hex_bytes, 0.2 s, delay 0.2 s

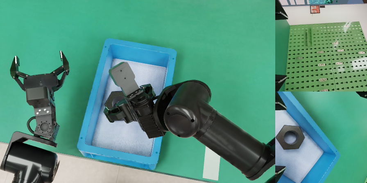R -39 918 345, -32 81 49, 84 0 55, 107. L -262 801 442, -16 -18 97, 98 9 17, 107. Camera 1078, 0 93 37, 100 0 0

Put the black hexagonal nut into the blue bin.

done
